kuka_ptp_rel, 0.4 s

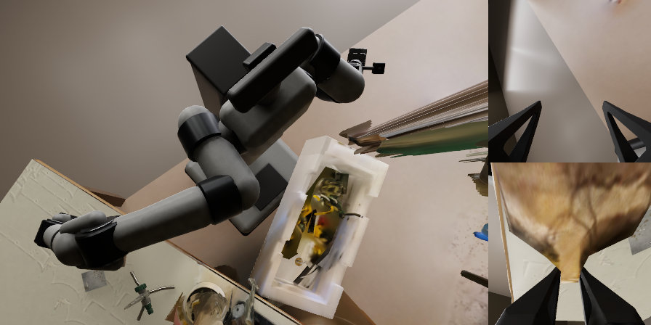R joints -16 104 -110 -70 42 -36 -2, -104 -580 42, -2 -7 -100, 54 -84 5, 26. L joints 35 10 53 -79 -5 31 1, 36 587 -209, -8 63 -77, 61 -58 -54, 89. Torso joints 642. Base. Camera 197 -209 1134, -13 12 -98, 68 73 0

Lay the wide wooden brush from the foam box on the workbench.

R: PTP_REL {A1 2.12, A2 -2.75, A3 0.00, A4 1.94, A5 1.61, A6 -0.32, A7 1.09}
R: GRIP(0.0)
L: GRIP(89.0)
